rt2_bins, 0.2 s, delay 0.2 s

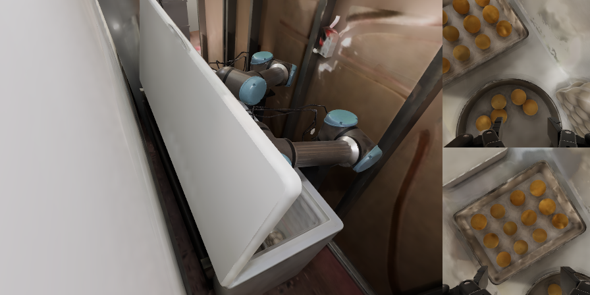R 447 80 264, 0 0 -100, -83 56 0, 88. L 420 313 233, -18 -8 -98, -82 56 11, 58. Camera 769 695 1471, -31 -59 -75, -89 46 0

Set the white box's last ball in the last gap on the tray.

1 128 128 128 128 128 128 0 128 128 128 128 128 128 85
